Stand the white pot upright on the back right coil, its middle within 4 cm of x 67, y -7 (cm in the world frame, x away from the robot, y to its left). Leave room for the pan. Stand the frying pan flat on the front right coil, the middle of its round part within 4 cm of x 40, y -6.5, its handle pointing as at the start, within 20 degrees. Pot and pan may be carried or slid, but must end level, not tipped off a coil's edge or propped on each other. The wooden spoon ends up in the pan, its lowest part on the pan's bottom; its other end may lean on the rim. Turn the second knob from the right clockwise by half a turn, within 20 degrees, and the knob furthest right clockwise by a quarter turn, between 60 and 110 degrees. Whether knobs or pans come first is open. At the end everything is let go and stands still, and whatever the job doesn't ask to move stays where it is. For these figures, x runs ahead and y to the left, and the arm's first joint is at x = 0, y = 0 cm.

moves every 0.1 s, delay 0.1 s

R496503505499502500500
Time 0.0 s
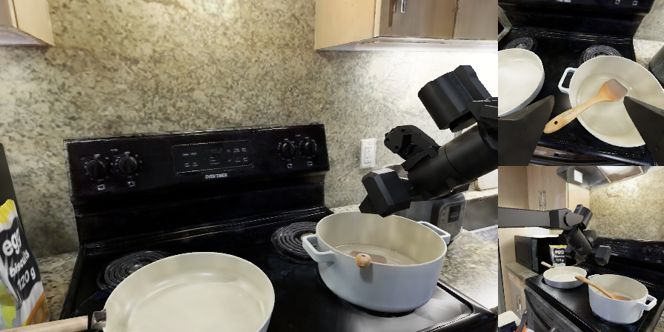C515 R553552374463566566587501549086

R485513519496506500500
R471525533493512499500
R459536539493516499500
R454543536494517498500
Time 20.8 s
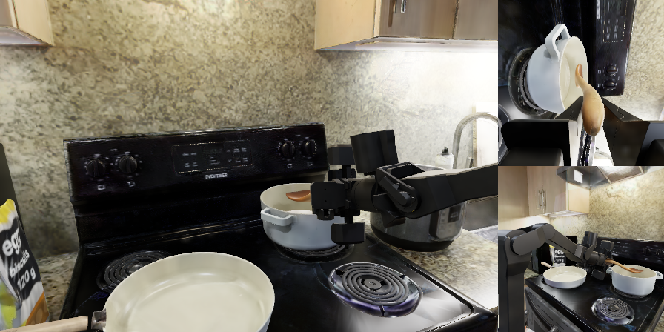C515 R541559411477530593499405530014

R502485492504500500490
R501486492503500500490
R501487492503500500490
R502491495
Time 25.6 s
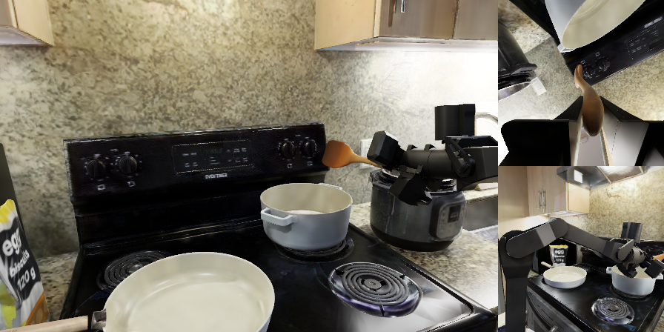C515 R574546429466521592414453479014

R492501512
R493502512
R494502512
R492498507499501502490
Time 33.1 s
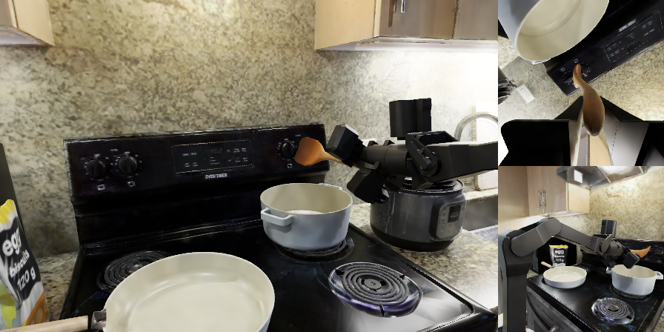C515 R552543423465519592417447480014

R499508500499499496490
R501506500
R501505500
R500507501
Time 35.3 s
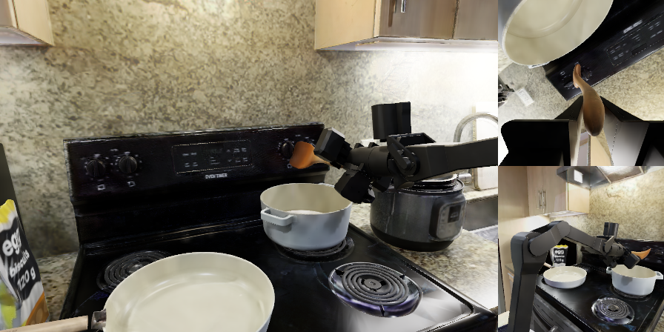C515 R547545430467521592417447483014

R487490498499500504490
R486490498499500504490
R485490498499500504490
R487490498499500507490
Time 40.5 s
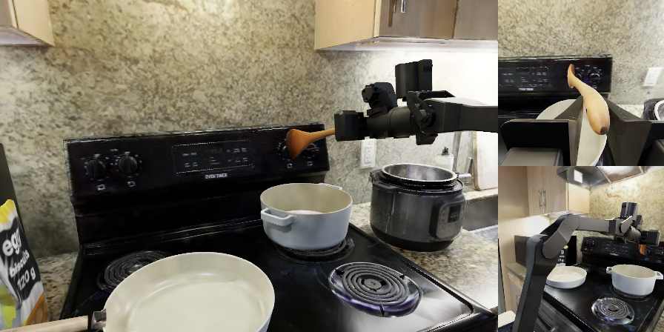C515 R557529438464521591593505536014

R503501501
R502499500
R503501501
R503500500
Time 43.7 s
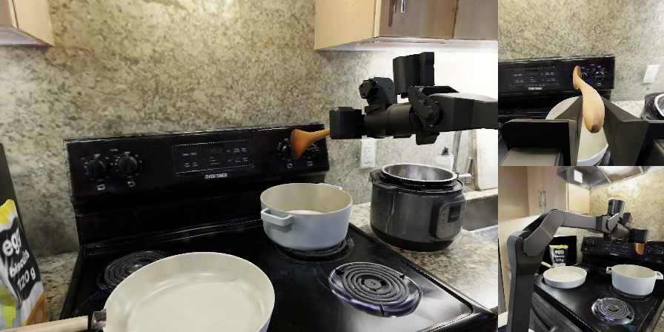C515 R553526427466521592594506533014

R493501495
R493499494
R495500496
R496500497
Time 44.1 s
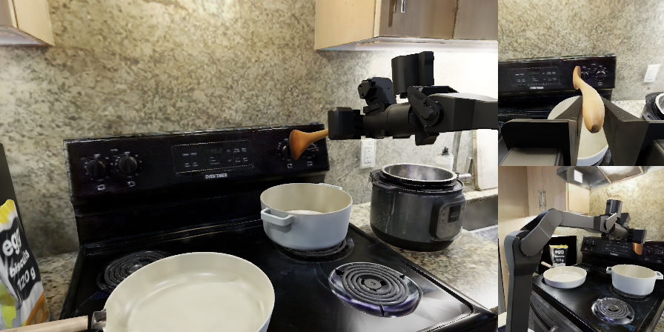C515 R552526426466521592594506533014

R496500498
R496501499
R496500499
R498500499
R497500499
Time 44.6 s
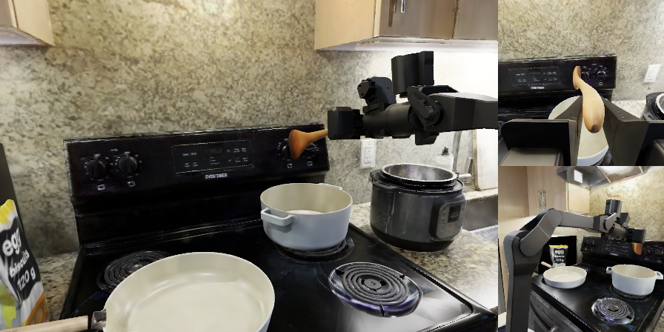C515 R551526426466521592594506533014

R499501500
hold
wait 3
R497502499
R488504493502497497490
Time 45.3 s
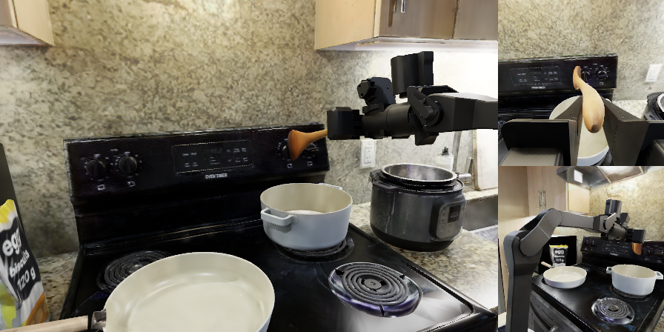C515 R551526426465521591594506534014

R474510486504493493490
R463514477506490490490
R455520469508487487490
R450524460510485485490
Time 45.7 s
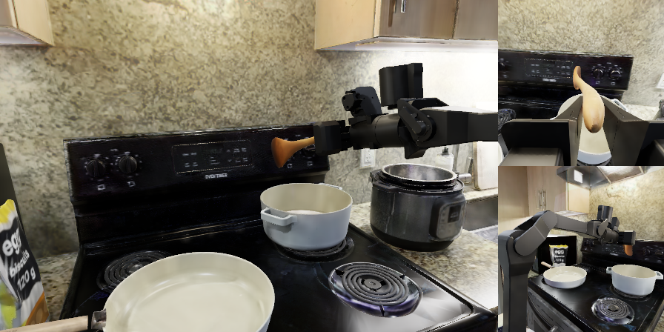C515 R539531418458520588590495544014

R448528452512483484490
R448530444513482483490
R452532437515482483490
R458533432516482484490
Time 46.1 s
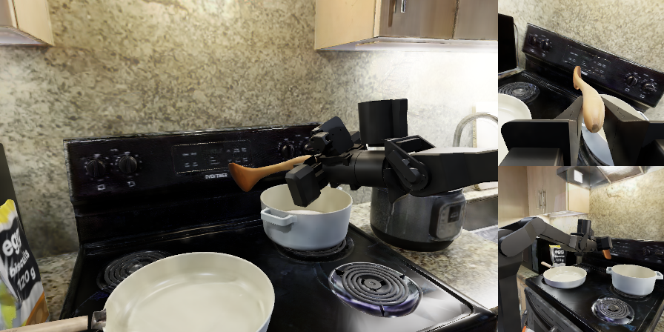C515 R517544394439516577569464562014

R465532430517481485490
R474532431517482486490
R481530433517484488490
R488527438516486490490
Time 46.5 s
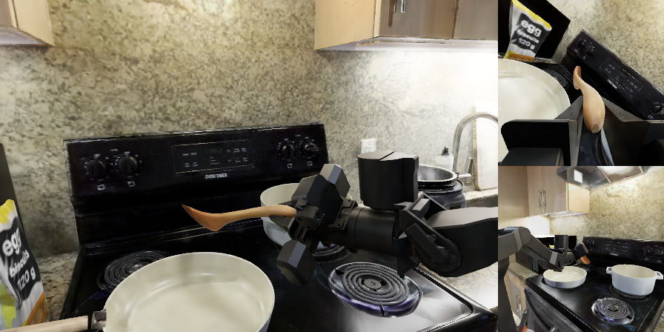C515 R506558366423512563543438565014

R494524446514487492490
R499519457512490493490
R500514468509492495490
R501507482506496498490
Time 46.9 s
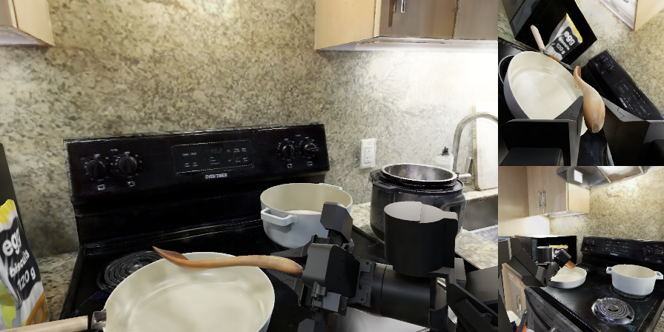C515 R505565349416510553528425559014

R501503493503498499490
R500500498
hold
hold
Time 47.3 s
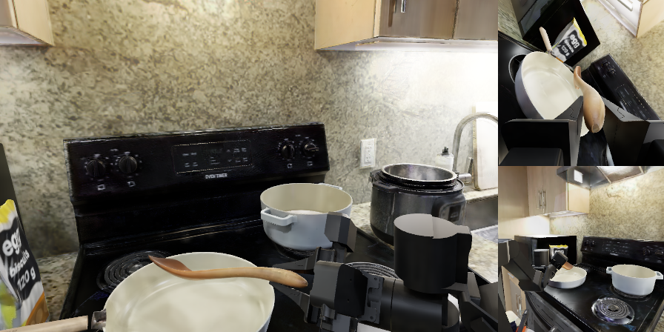C515 R506566346415509551526422557014

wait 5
R499506501
R498512501
R497516500
R499510501
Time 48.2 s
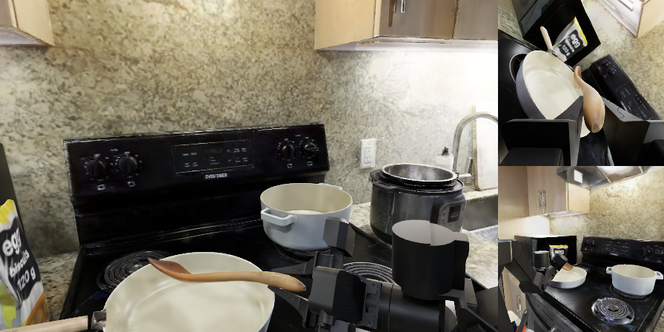C515 R505569346414509551526422557014

R499509500
R498512500
R498513501
R498511500
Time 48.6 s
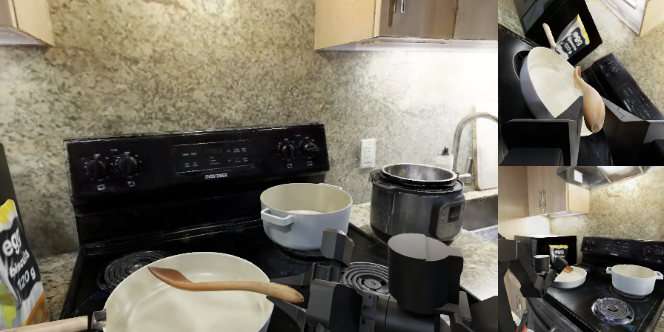C515 R504573346414509551526422557014

R498511500
R499510500
R499509500
R499509501
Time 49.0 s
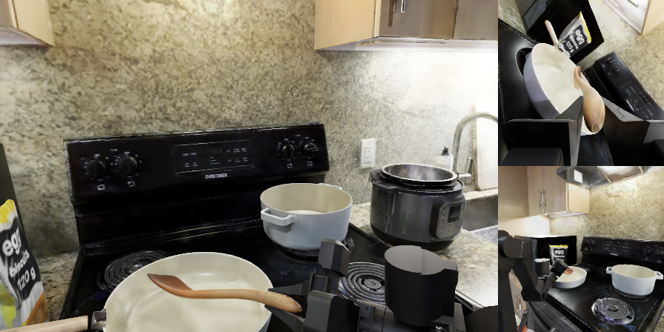C515 R504576346414509551526422557014

R499508501
R499507499
R499506500499500500490
R499505500
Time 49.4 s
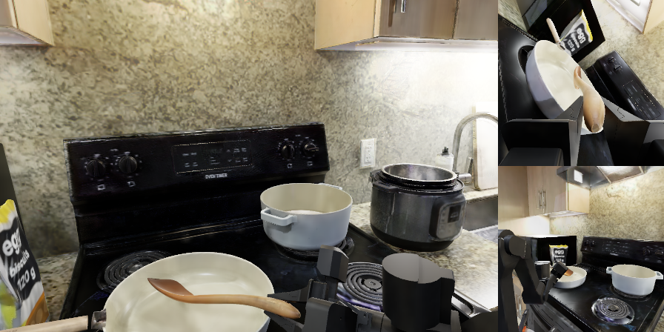C515 R504579347414509551526422557014

R499505500
R500506501
R499506500
R499506500
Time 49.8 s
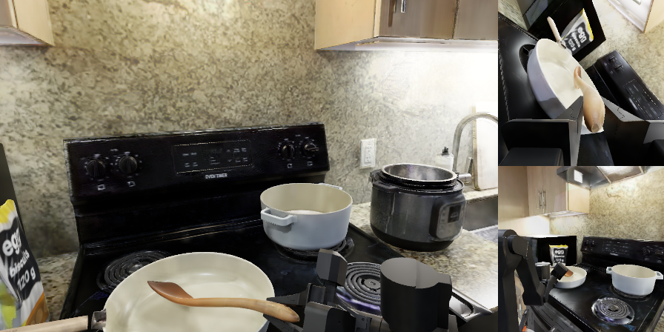C515 R503581347414509551526422557014

R499506499
R500507500
R500506500
R499506501
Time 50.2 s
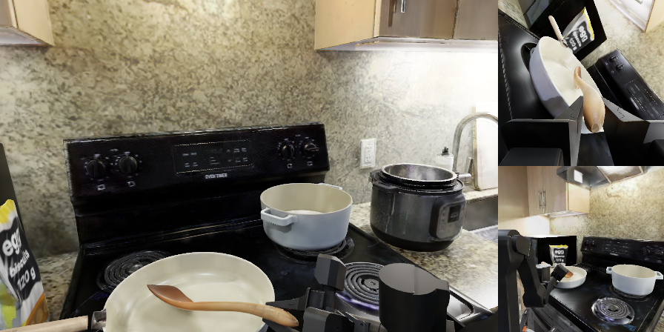C515 R503582347414509551526422557014

R499505500
R499503500
R500503499
R500502500
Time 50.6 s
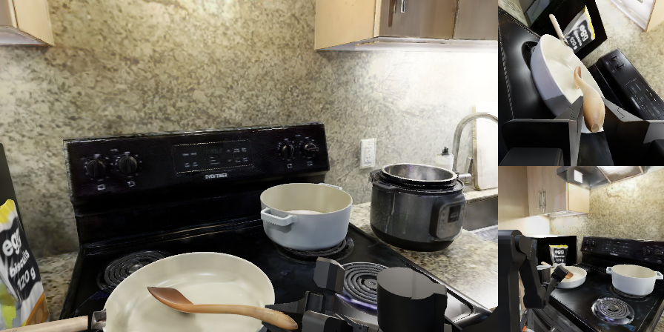C515 R503584347414509551526422557014

hold
hold
hold
R500501500500500500540
R500501499500500500540
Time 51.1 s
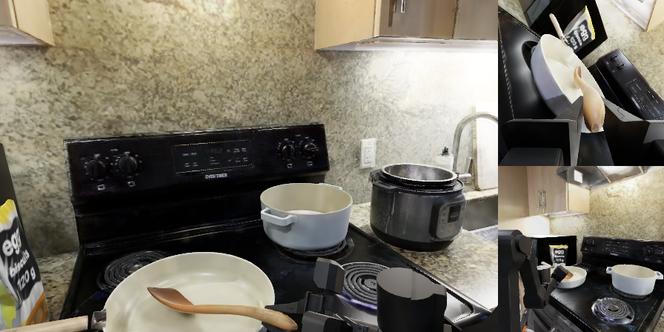C515 R503584347414509551526422557019

R500500500500500500540
R500501500500500500540
R500500500500500500526
R501501500500500500516
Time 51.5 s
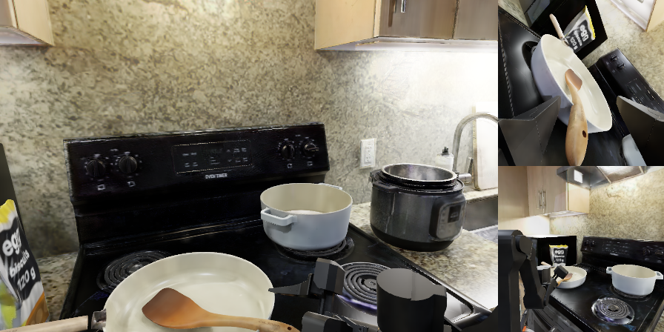C515 R503584347414509551526422557078

hold
hold
hold
R501494497
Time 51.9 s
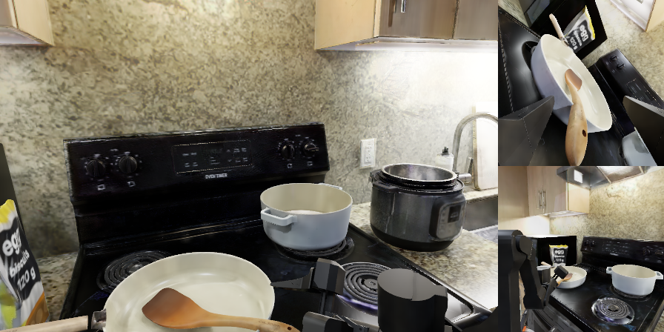C515 R503584347414509551526422557086

R503489495
R505487494
R505490495
R504489495
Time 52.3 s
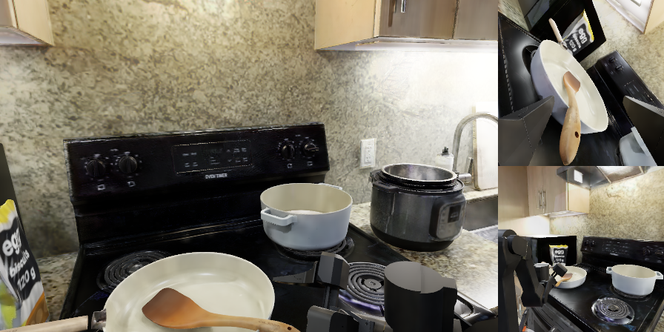C515 R504580345414509550526422557086

R504488495
R505488494
R504489495
R504490495
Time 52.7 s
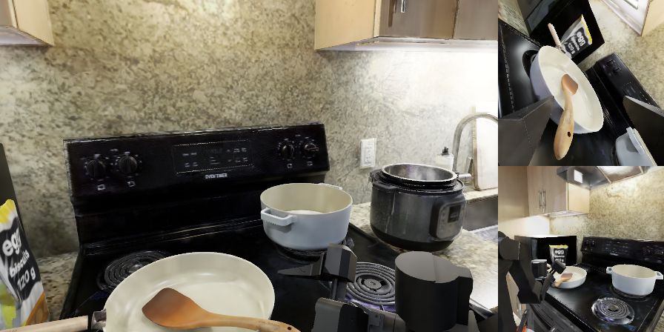C515 R506576343414509550526422557086

R504488495
R504487494
R504488495
R502494498
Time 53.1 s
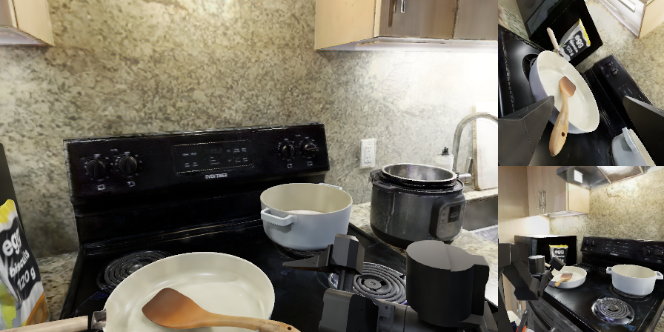C515 R507571341414509550526422557086

hold
hold
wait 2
R499501500498500500500
R498501503496501500500
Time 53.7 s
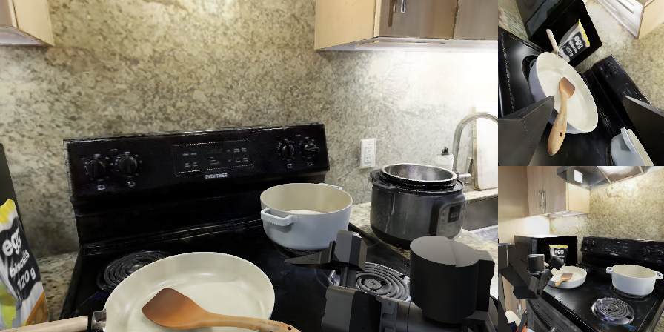C515 R507570341414509551526422558086

R494502507493501499500
R492505510490502499500
R490506513487504498500
R488507515484504498500
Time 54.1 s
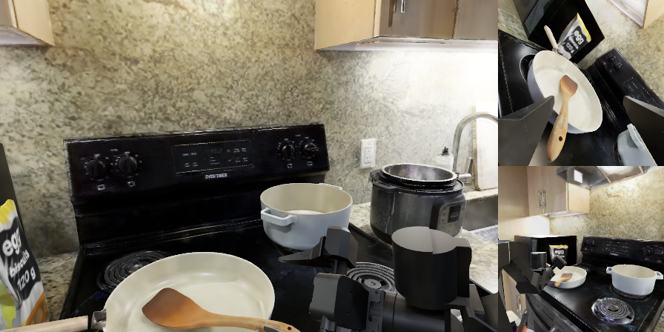C515 R505571344416515552527429565086

R487507518482505498500
R488509520480507499500
R489509521478509499500
R491511521476510498500
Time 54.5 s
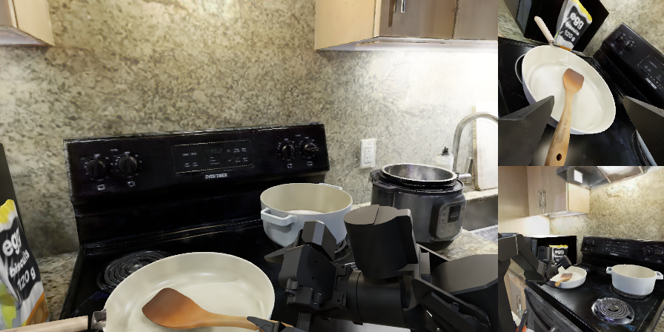C515 R500574352422533553533450580086

R493511522475512498500
R495511523474514499500
R497511522474515499500
R500510520474517499500
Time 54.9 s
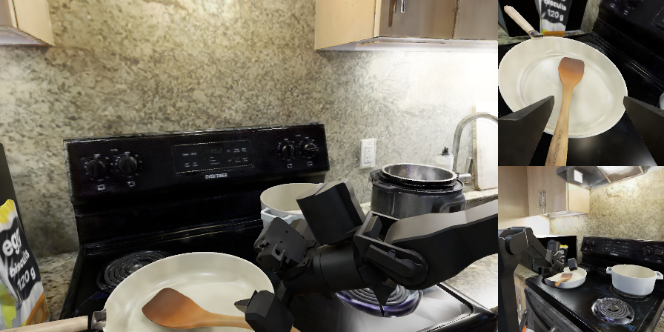C515 R497578360432551552546475585086

R502509519475518498500
R505508518476519498500
R508508516477519498500
R510507514479520499500
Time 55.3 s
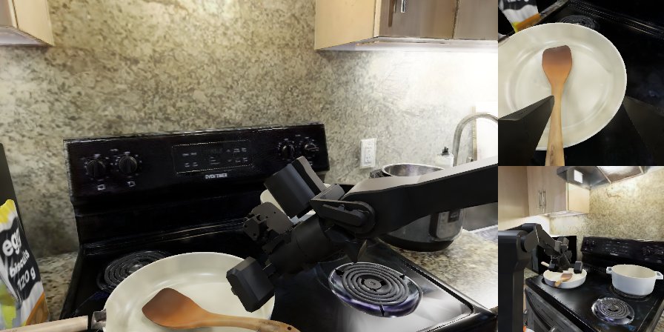C515 R499582368449572546569503572086

R511507512480520498500
R512505509481520498500
R513504508483519498500
R512504506485517498500
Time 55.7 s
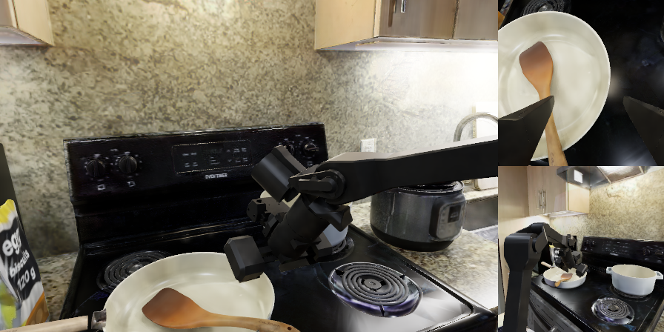C515 R503583372461584539585515551086

R511503504487515497500
R510502503490513497500
R509501502492511498500
R507501502494508499500
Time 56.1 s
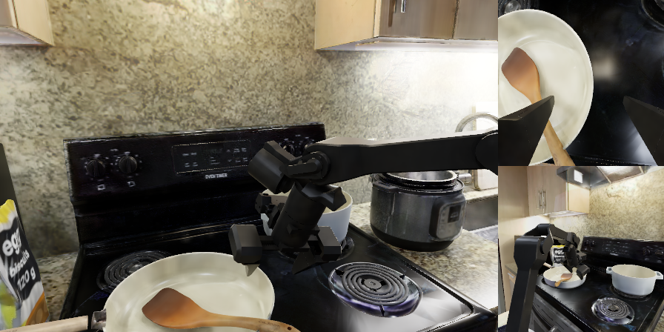C515 R507584374473591531594519527086

R504500501496505500500
hold
hold
hold
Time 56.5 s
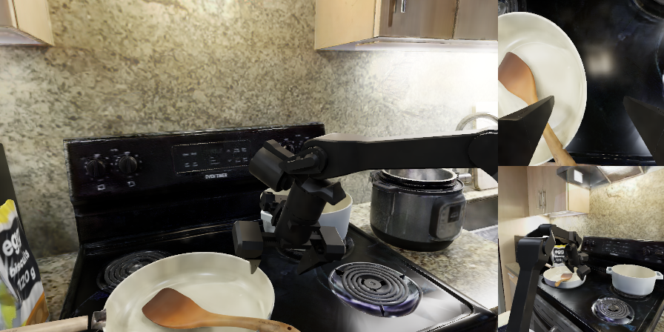C515 R509584375475592529596519523086

hold
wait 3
R499506500500500500460
R497510499500499500460
R497512499500499499465
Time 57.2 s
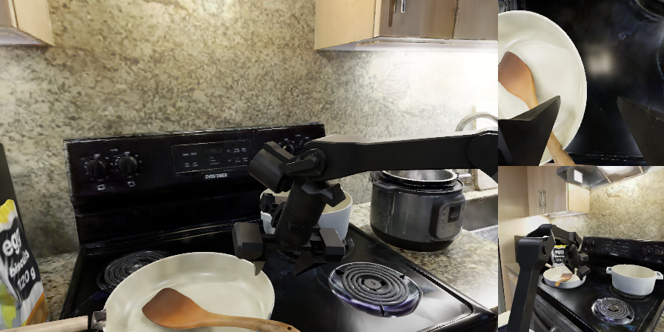C515 R508585375475592529596519523060

R497510500500499500487
R498509500500499500506
R498508501
R498507502
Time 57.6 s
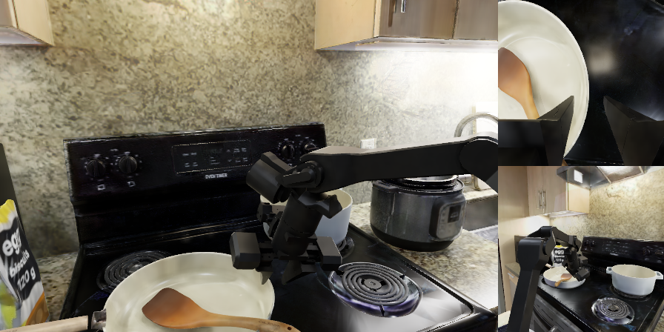C515 R507590375474592529595519524035

R498506501
R498507501
R499506502
R499505501
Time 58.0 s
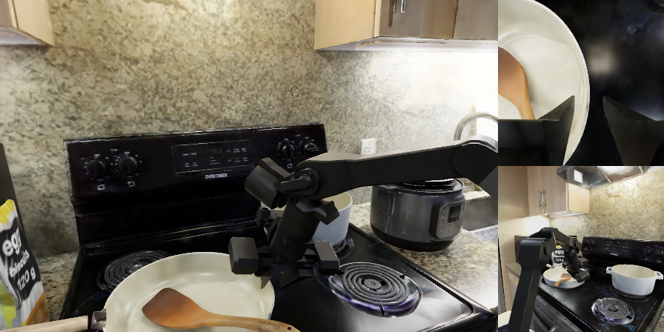C515 R507592375474592529595519524035

R499504501
R499504501
R499504501
R499504501
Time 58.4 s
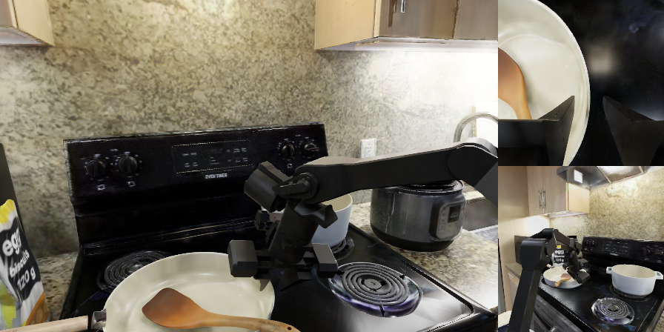C515 R506594376474592529595519524035

R499504502
R499504502
R499504501
R499504501
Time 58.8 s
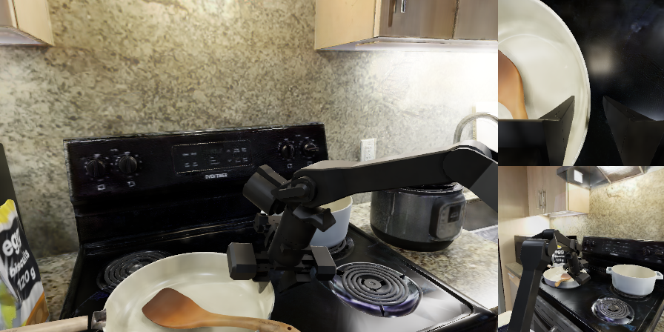C515 R506595376474592529595519524035

R499505500
R499505501
R499502500500500500465
R500500501500500500465
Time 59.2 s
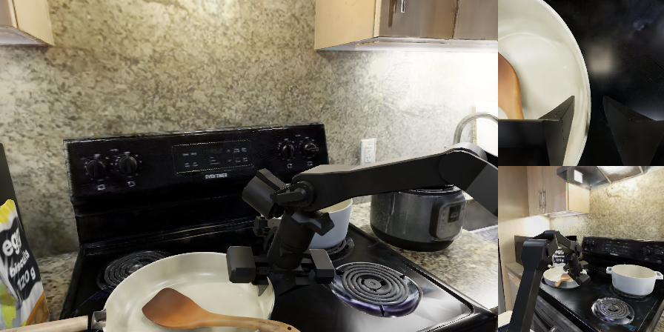C515 R506597377474592529595519524028

R499499500500500500479
hold
hold
hold
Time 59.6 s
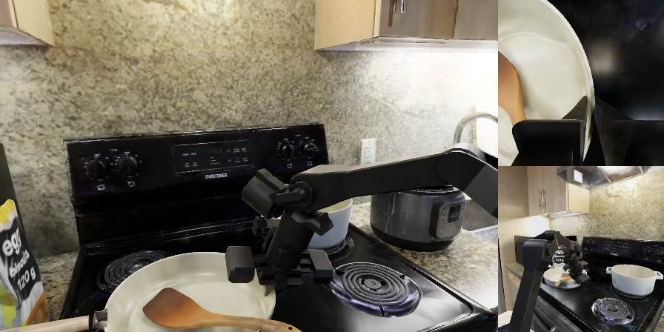C515 R505597377474592528595520524004

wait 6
R506499501
R512499502
R515499503
R515497504
R512496503
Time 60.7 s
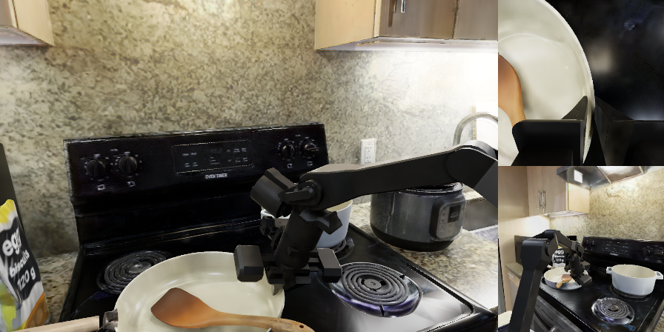C515 R510597377475593528595519523004

R512497503
R512497503
R514496504
R514496504
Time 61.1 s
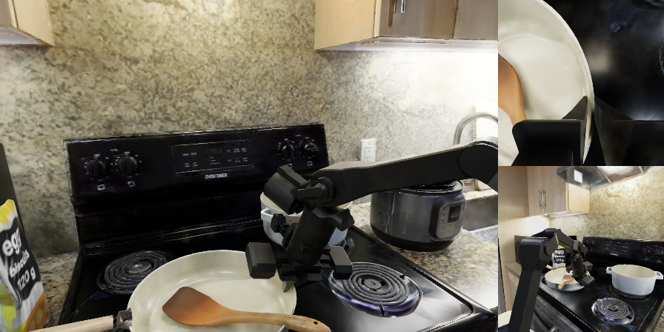C515 R515596379475593528595519524004

R514497504
R509497504
R509498502
R511497503
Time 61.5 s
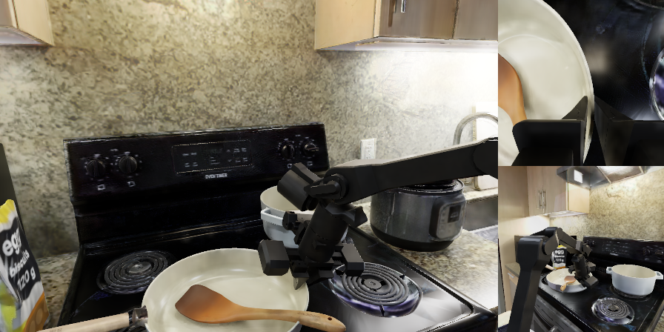C515 R520596380475593528595519523004

R515498504501500500496
R515498504
R513498504
R514498504
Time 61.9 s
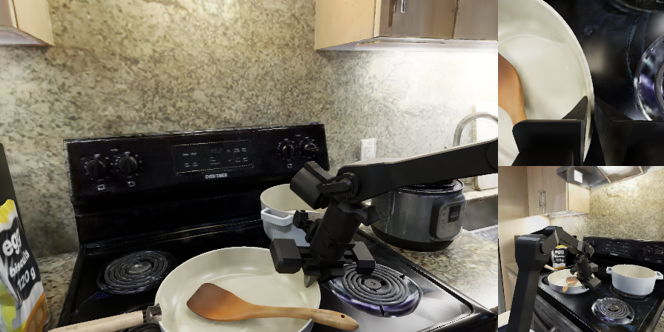C515 R525595381475593528595519524004

R511498503
R510497503
R512498504
R514499504
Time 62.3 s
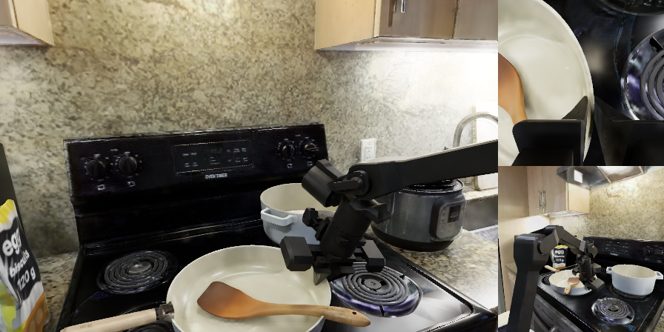C515 R531595382474592528595519524004

R514499504
R514498504
R514498504
R514498504
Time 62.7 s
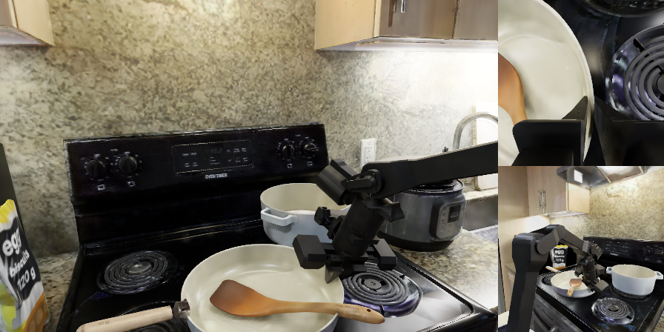C515 R536595384475592528595519524004

R510498503
R510499503
R509497503
R513498503
